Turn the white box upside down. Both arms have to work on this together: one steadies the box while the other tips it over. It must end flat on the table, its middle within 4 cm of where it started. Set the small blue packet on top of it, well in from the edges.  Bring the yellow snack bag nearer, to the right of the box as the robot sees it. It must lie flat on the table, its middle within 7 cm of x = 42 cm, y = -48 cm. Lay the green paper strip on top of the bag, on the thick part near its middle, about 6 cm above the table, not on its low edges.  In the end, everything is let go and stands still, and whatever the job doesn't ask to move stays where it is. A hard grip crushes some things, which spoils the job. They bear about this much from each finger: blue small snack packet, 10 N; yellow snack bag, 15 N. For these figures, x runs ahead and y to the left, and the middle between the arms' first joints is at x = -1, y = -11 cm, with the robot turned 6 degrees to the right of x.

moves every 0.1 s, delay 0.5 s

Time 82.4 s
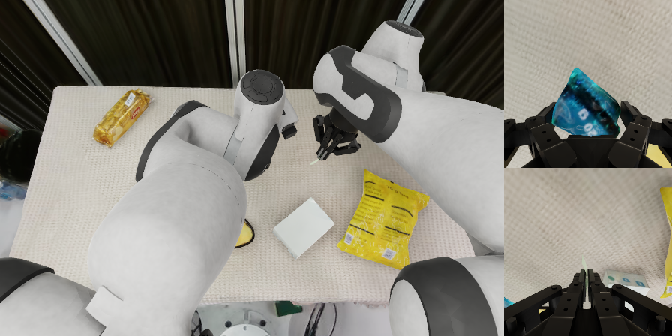C569 R548688331475592470574499433003e560573244 L502692336495599511544512411071e470569235

R534494465503499499497 L528499463502503499500
R534495464503499498497 L529499463502503498500
R534496463502499498497 L529499463502503498500
R533497462502498498497 L529499463502503498500
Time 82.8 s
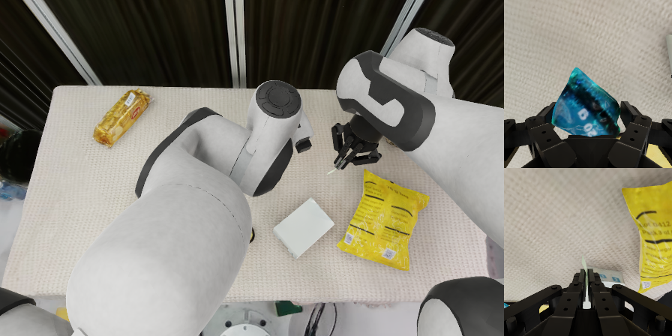C569 R557685324474592470574499433003e562568239 L509690325495599510538511408071e470564229

R533497462502498498497 L530499463502503498500
R533498461502498498497 L531499463502504498500
R530498464503498497497 L529499467501503497500
R529503464503498497497 L528505468501504497500
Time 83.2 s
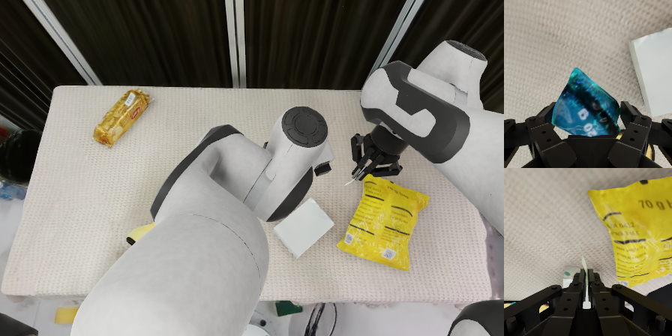C569 R566684316473592471573500432003e565564234 L518690314495599510533511406071e471562224

R529508464502498497497 L528510468502504497500
R521507471502498498497 L519510478502503498500
R517513476502498498497 L515517484502503498500
R514517480502497498497 L512523490502504498500
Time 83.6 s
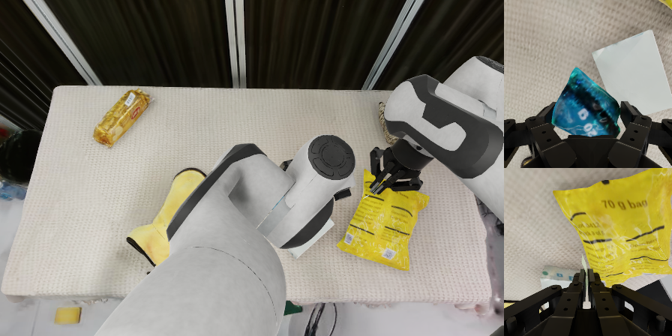C569 R576684308472591470573500432003e567561229 L527690302495599510528511405071e471561220

R510519484502497497497 L509527496502505498500
R508521487502497498497 L508530499501506498500
R506518491501498498497 L507526503501507498500
R506515493501498498497 L506521506501507498500
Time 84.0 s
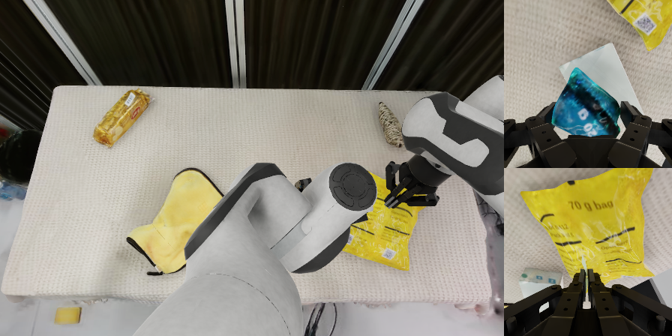C569 R583686301472592471573500431003e568559226 L533692293496599510523511403072e473560218

R505511495501498498497 L505515507501505498500
R505508495501498498497 L505510507501503498500
R505506496501498498497 L506508506
R505505496502498498497 L506507506
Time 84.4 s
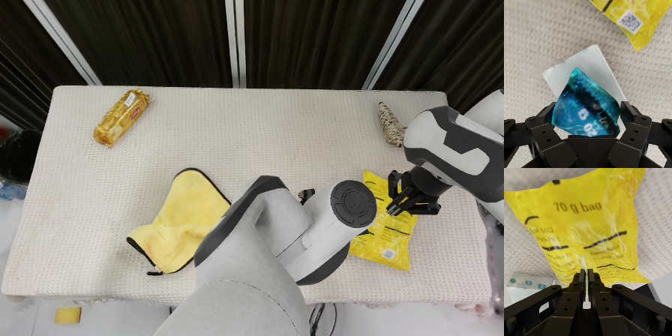C569 R584691298473592472573501432003e569559227 L534698291497599511517512402071e475562218

R505505496502498498537 L506507506501500497513
R504505495501498498537 L506507506501500497513
R503504494501498499536 L506507506501500497512
R502502495500498499523 L504507505
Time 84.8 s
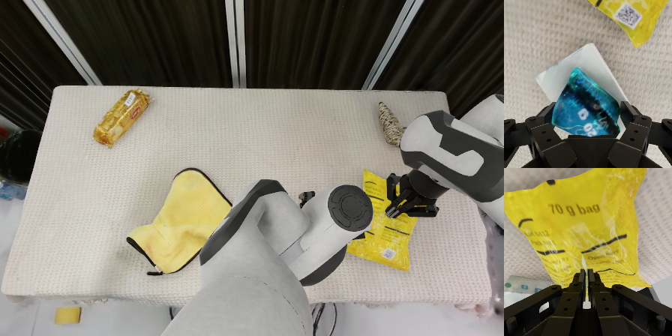C569 R584693298473592471573500432003e569560228 L534700291497599512513512402071e476563219

R501500498501499500509 L503506504
L502503502
R499498500 L503501501
R499497500 L503499501
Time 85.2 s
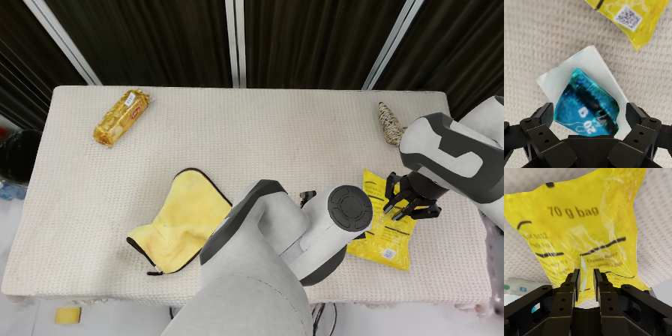C569 R585694297475592472574500433035e569560227 L535701292498599512513513402085e476563220

R499497500 L503498501
R499497499 L502498501
R499498499
R499498499
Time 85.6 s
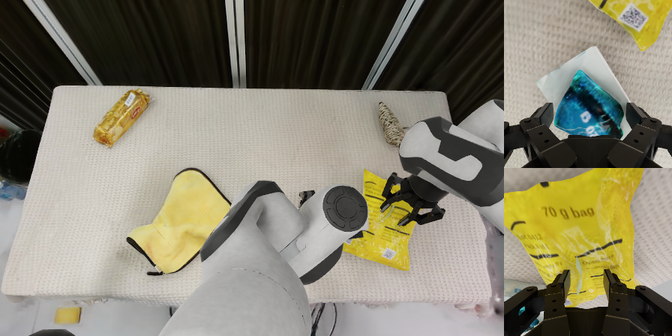C569 R586695297475593472574500433040e570560227 L535702292499599513513513402085e477564221

R499496499 L500498499
R500494500 L499495498
R500487500 L499489498
R500481499 L499484498
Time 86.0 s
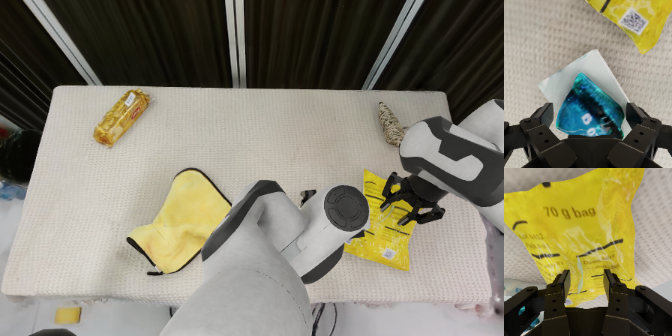C569 R585694297475593472574500433040e570560227 L536702293500599513513513402085e477564221

R499471498 L498474496
R499463497 L497466495
R499456497 L496455492
R499452498 L495447490
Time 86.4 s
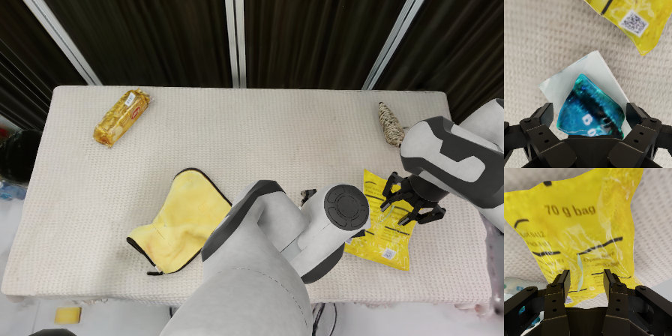C569 R585693297475593473574501433040e569559226 L536701293500599513514513402085e476564220

R500452498497502499500 L494440489
R500453500497502499500 L492437488
R500467501497502500500 L491452490
R501481502497502500500 L490470493501499503500
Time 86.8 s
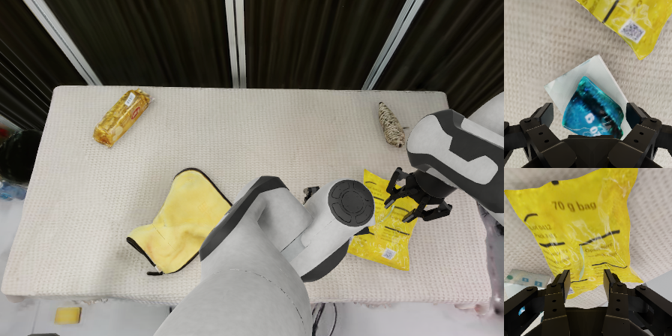C569 R585684297475593474575502434040e569556221 L538696293501599512514512402085e474562219

R501493502497502500500 L489487495501499503500
R502499502496502500500 L489498496501499504500
R501501502496502500500 L490501496502499504500
R501501502496502500500 L490500497502499503500
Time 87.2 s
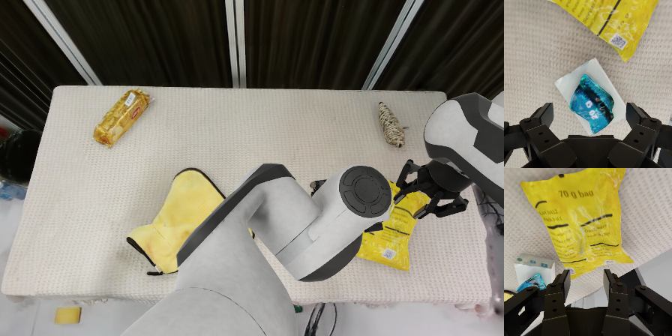C569 R585670296475593474575502434040e567552214 L539678291502599511513511401085e467556215

R502501504497501500500 L492500497502499502500
R502501505 L494499497
R502501505 L496497497
R501501503 L498496498
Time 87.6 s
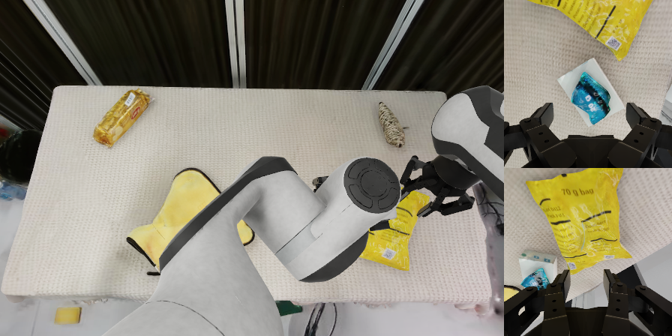C569 R585669296475593474575502434040e567552213 L538677291501599511513510401085e464555213

L499496498
L499496499
L500498500
hold
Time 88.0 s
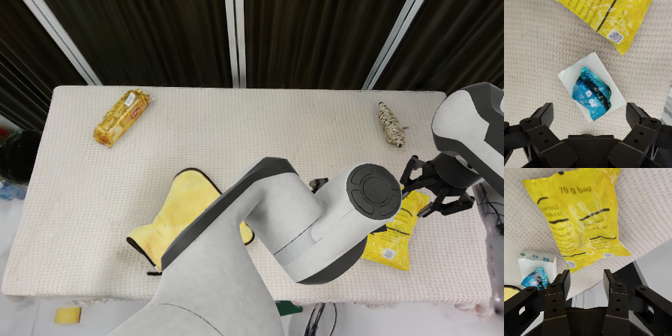C569 R585669297475593472574500433040e567552214 L536678290499599512513512402085e464554213

R498499499
R498499499 L501502501
R499499499 L501502501
L501502501
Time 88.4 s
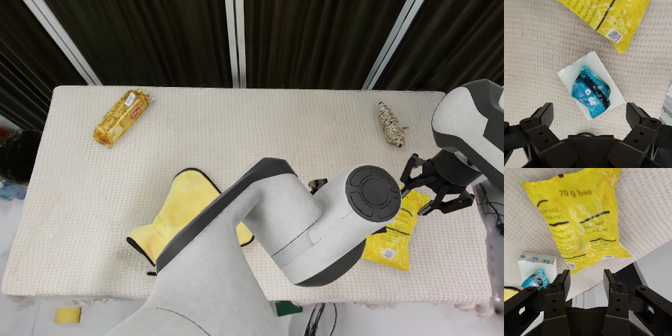C569 R586669297475592472574500433040e568553215 L536676290499599512513512402085e463554212

L501501501
L501501501
L501501501
L501501501
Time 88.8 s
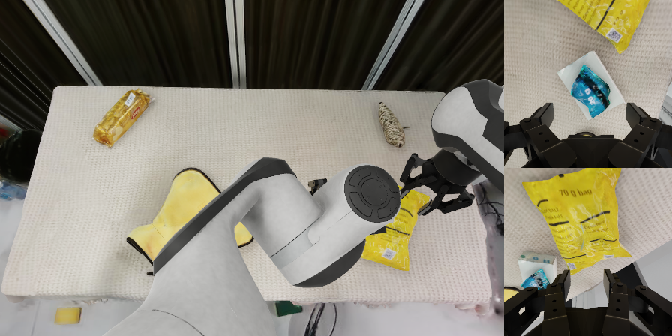C569 R585669297475592471574500433040e567553215 L536676289499599512513512402085e463554212

L501501501
hold
hold
hold
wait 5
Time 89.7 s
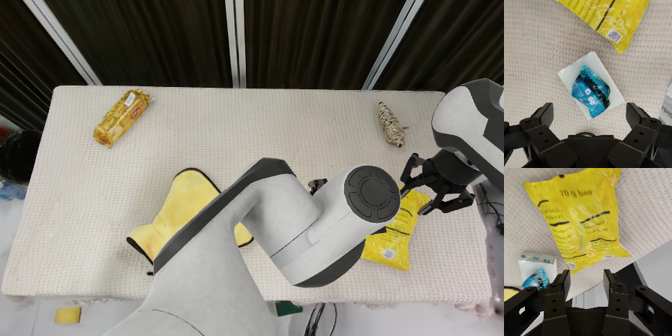C569 R585669297475593472574500433040e567553215 L536676290500599512513512402085e463554212

hold
hold
hold
hold
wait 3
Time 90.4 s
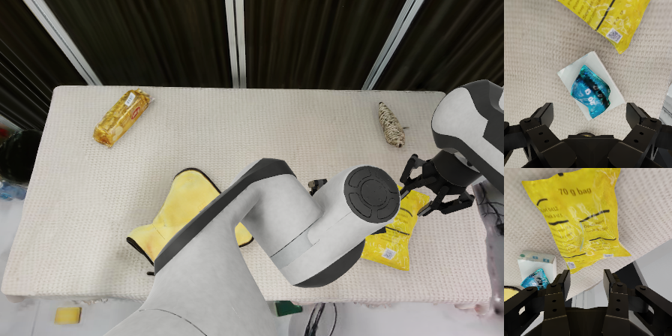C569 R585669297475593472574500433040e567553215 L536677290499599512513512402085e463554212

hold
hold
hold
hold
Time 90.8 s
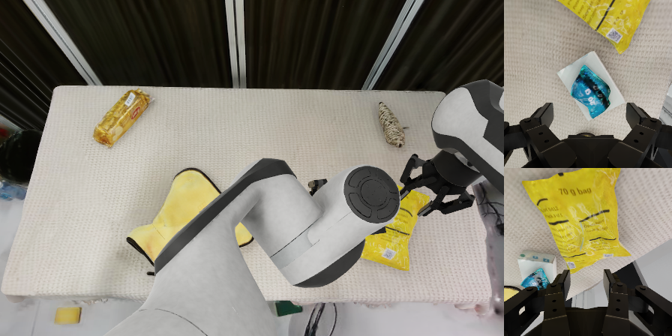C569 R585669297475593472574500433040e567553215 L536677290499599512513512402085e463554212

done
